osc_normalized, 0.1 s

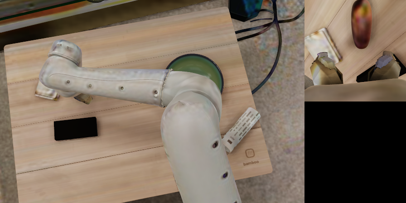R 658 121 82, 12 7 -99, -78 -62 -14, 97. Camera 243 -26 1250, 26 -7 -96, -24 -97 0

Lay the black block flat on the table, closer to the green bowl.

[-0.058, 0.014, -0.009, 0.002, 0.018, -0.088, -0.65]
